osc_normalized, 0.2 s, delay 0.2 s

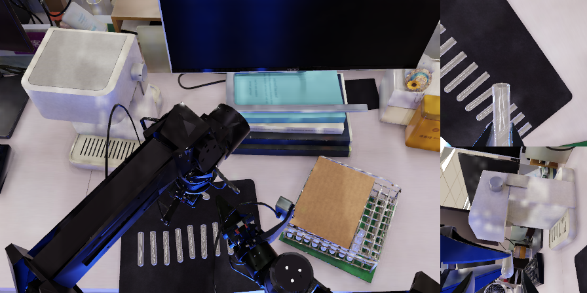R 327 29 175, 83 56 6, 14 -10 -99, 32. L 361 84 179, 26 15 -96, 84 -52 14, 10. Camera 3 -1 866, 54 4 -84, 2 -100 -4

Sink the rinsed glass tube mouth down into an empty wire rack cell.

[0.042, 0.056, -0.009, 0.002, 0.002, -0.003, 0.51, 0.000, 0.000, 0.000, 0.000, 0.000, 0.000, 0.90]
